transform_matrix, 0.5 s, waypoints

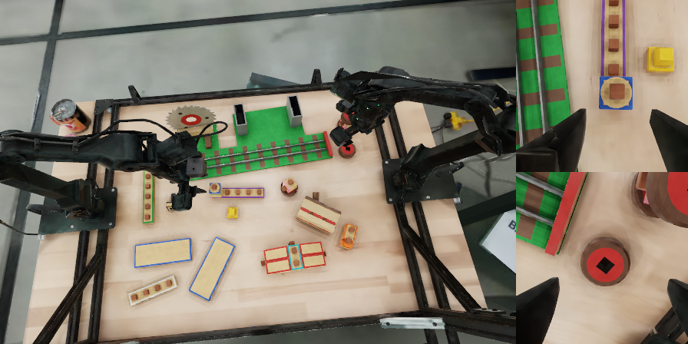R 135 -320 86, -1 0 -100, 47 -88 0, 73. L 23 126 105, -5 -48 -87, -100 9 0, 44. Camera -261 -15 890, 36 -2 -93, -9 -100 -2
right matrix: 0.882 0.470 -0.006 0.135 0.471 -0.882 0.000 -0.320 -0.006 -0.003 -1.000 0.086; gripper: 0.073
left matrix: -0.079 -0.996 -0.046 0.023 -0.871 0.091 -0.484 0.126 0.486 0.002 -0.874 0.105; gripper: 0.044

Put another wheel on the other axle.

right matrix: 0.874 0.486 -0.007 0.124 0.486 -0.874 -0.001 -0.319 -0.007 -0.002 -1.000 0.082; gripper: 0.074
left matrix: -0.078 -0.996 -0.046 0.023 -0.870 0.090 -0.484 0.126 0.486 0.003 -0.874 0.106; gripper: 0.045
